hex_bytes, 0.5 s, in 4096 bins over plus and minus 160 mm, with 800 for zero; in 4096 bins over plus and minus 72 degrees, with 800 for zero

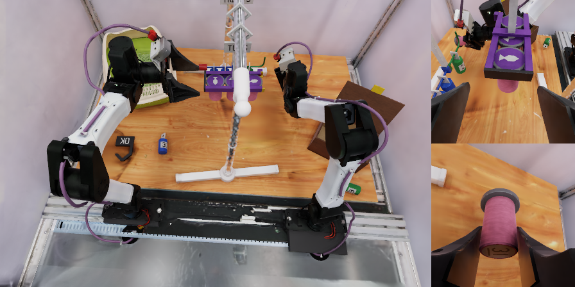R 310 787 701, 17 30 94, 87 -50 0, 40. L -52 589 509, 100 0 7, 7 0 -100, 87. Camera 921, 1 89 46, 100 -1 0

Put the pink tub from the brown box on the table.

3795C463E5C187FB09B8B800800800800800800000
